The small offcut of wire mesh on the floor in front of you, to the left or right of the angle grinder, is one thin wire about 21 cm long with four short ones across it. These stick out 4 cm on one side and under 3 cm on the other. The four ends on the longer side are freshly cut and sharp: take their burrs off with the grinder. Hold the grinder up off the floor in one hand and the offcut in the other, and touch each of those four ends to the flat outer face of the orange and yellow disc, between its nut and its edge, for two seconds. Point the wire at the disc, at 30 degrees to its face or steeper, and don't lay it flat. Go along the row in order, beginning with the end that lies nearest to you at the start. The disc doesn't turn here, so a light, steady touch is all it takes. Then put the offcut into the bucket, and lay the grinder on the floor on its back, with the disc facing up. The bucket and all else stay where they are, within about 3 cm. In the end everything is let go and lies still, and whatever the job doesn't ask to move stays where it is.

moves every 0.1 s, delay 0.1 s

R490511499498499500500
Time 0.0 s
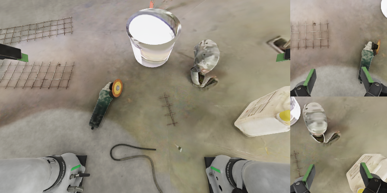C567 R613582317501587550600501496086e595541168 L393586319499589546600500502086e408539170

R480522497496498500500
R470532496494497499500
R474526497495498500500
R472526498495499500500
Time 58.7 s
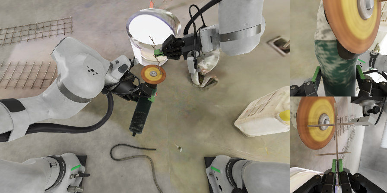C567 R510609347409541504459409498003e590515248 L503629300565575487573434486067e413514222

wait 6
R505487500
R510474500
R512468505503494497498 L499516501502499499490
R513465508506488495497 L499532501503497498490
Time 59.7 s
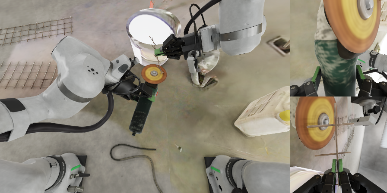C567 R511607348409542504458409496003e591515247 L503628300566574487572433484067e414514223

R510468507505487495497 L497536500503496500490
R507475510505485495497 L494551499502496501490
R506484511505483494498 L494558498502496501490
R504489510503485495498 L495552498501496502490
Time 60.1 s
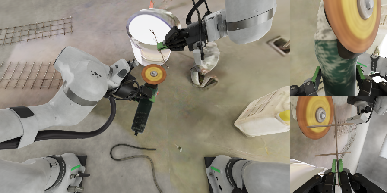C567 R513602350412548498453414481003e591515248 L504635302570571495570431482067e415514228

R504492514504484495498 L495556497502496502490
R505495516506482494498 L496559496502496502490
R505494514505484495498 L497551495502497502490
R504494515506483495498 L498554495501498502490
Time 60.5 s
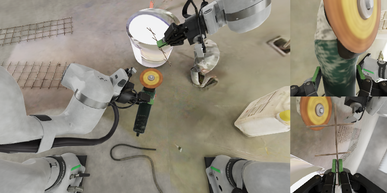C567 R513602353416554491451418470003e591517253 L503645303571570501569430482067e417514237

R504495515507482494498 L498558495502498502490
R504494512505484495498 L498551494501498502490
R503494514505483494498 L497556493501498502490
R503495515506481493498 L496560492501498502490
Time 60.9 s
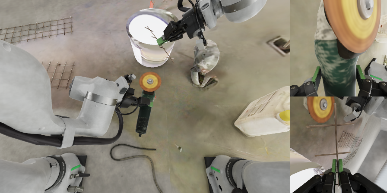C567 R513603358422560483452425454003e592519261 L504656305573568508568429480067e420518252

R503494512505484494498 L494553491500498503490
R504494514506483493498 L493549488498500504490
R505495516507481492498 L493544484497501504490
R506496518509479490498 L494537481496502504490
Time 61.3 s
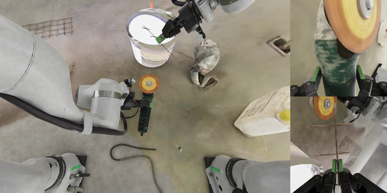C567 R513605362429567477456434439003e591522267 L504666308574566514568429480067e422522263

R506496520509478490498 L495533477496502504490e512513518
R506496521510478489498 L495530475495503504490e512511513
R507497522510478489498 L495528472495503504490
R508497523510478489498 L495524471495504503490
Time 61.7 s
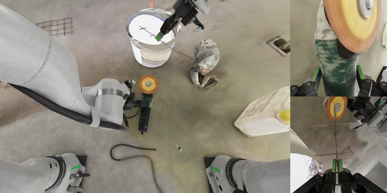C567 R512606366440576473464445424003e590526273 L504670310573567515569430480067e423525268

R509497523510478489498 L494521471495504503490
R511496524510479489498 L493519471495503503490
R512496524510479488498 L492517471495503503490
R512496525510479488498 L492517471495503503490
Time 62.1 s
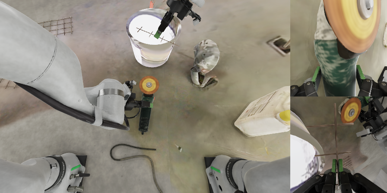C567 R511608372454584472479459411003e587531280 L504671310573567515569430480067e424526270

R513496525510479488498 L492517470495503503490
R513496525510480488498 L492515472495503503490
R514497526511480488498 L493511478496503502490
R515496526511481487498 L494506487498502502490
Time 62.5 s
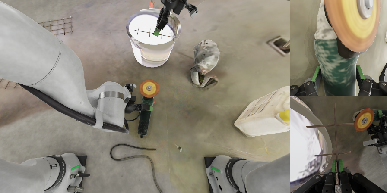C567 R511609378469592476499475403003e582537285 L504675305572568511569430481067e425527270

R516496526511481487498 L495504491
R517495525511481487498 L495504491
R518495526512482487498 L495504491
R519495525511483487498 L495504491
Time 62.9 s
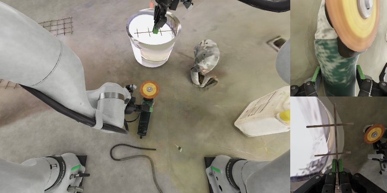C567 R510611384483597484520487403003e578541288 L504675305572568511569430481067e425527270

R519494523510486488498 L495504492
R518493521509489490498 L495504492
R518492517506494492498 L495504492
R518492517506495493498 L495504493
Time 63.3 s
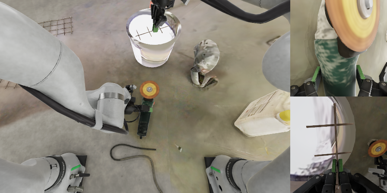C567 R510612387491599490533493406003e575543289 L504675305572568511569430481067e425527270

R518492518507495493498 L495504493
R517492519508494493498 L495504494
R516492520508493493498 L496504494
R516492517507496494498 L496504494
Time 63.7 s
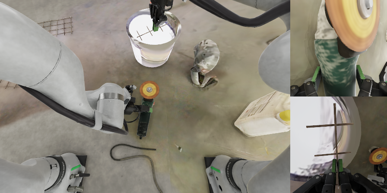C567 R511613390496600495543498410003e574544289 L504675304572568511569430481067e425527270

R517492514505500495498 L496504494
R517491512503502496498 L496504494
R518491510503503496498 L496504494
R518490510502503496498 L496504494
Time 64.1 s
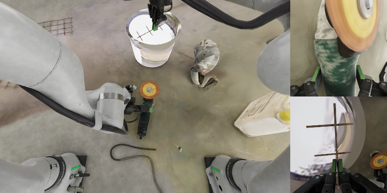C567 R510613391498600498547499412003e573544289 L504675304572568511569430481067e425527270

R517490510502504496498 L496504494
R514491507502504497498 L496504494
R510493503500503498498 L496504494
R506496499499503499498 L496504494
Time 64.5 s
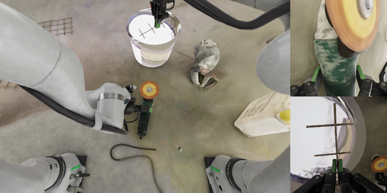C567 R514611394500600501546501411003e573544289 L504675304572568511569430481067e425527270

R504498497499503499498 L496504494
R502500497 L496504494
R501500497 L496504494
R500500497 L496504494
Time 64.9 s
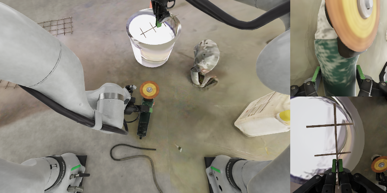C567 R515611394501600500544500410003e574544289 L504675304572568511569430481067e425527270

R500500498 L496504494
L496504494
L496504494
L496504494
L496504494
L496504494
L496504494
